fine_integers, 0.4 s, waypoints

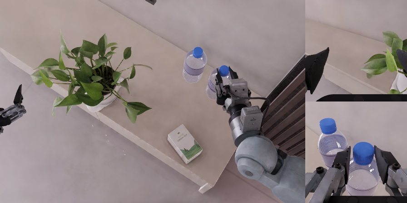R 505 -253 191, 92 -5 -38, -5 -100 0, 32. L 544 339 287, 93 -24 -28, -26 -97 0, 92. Camera 129 30 1197, 31 -6 -95, -20 -98 0
50501,-25328,19138,25834,-583,17349,3230,54374,33916,28652,23784,-3082,17809,9220

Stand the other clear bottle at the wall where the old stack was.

50044,-25318,19757,25825,-580,17374,5442,54374,33916,28652,23784,-3082,17809,9220
